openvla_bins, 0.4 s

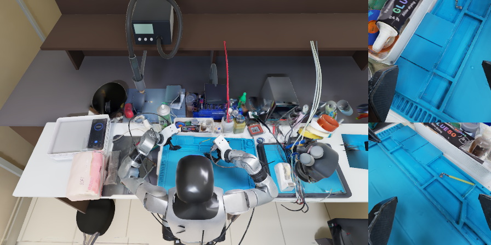R 129 122 1017, -60 -17 79, 70 -59 40, 81. L -42 92 1063, 65 15 75, 44 73 -52, 82. Camera 982, -2 -57 -82

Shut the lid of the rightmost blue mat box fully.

128 128 128 128 128 128 254 118 127 122 127 132 132 254
